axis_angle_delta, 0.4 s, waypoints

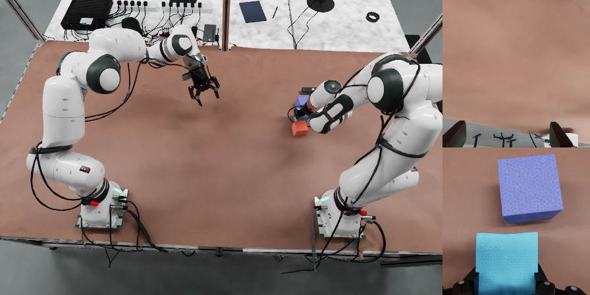R 460 -416 42, 25 2 -97, 6 -100 0, 54. L 437 71 169, -62 -39 -68, 54 -84 -1, 89. Camera -313 5 1175, 45 0 -89, 3 -100 1

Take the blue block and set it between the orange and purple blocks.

right position: -0.7 -0.1 2.6; rotation: -0.42 -0.34 0.84 0.1; gripper: 8.9
left position: 0.0 0.0 0.0; gripper: 8.9
